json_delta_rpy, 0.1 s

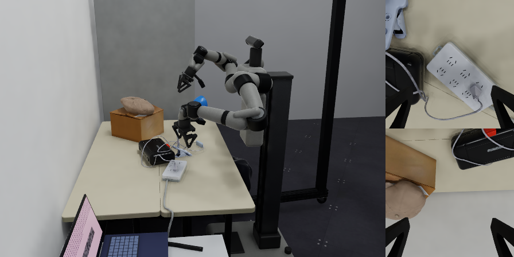R 357 -173 342, 55 1 -83, 3 100 4, 89. L 360 146 158, 0 -21 -98, -42 89 -19, 89. Camera 499 1796 828, -10 -93 -34, -99 11 0

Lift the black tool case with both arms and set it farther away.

{"left": {"position": {"x": 12.9, "y": -4.0, "z": 1.6}, "rotation": {"roll": -2.3, "pitch": 1.2, "yaw": 5.7}}}
